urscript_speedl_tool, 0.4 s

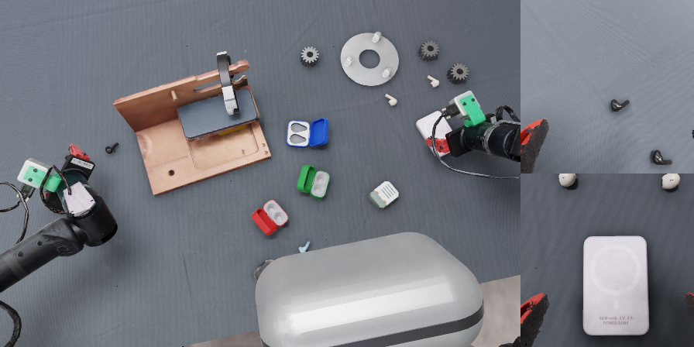R 408 968 339, -22 87 44, 89 0 45, 93. L -399 921 240, -54 63 56, 49 -30 82, 98. Camera 1024, 0 97 25, 100 0 0

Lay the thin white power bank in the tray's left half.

speedl(in_tool([-0.019, 0.001, 0.035, 0.00, 0.00, 0.00]), a=5) # right
rq_move(32) # right
speedl(in_tool([0.000, 0.000, 0.000, 0.00, 0.00, 0.00]), a=5) # left
rq_move(0) # left
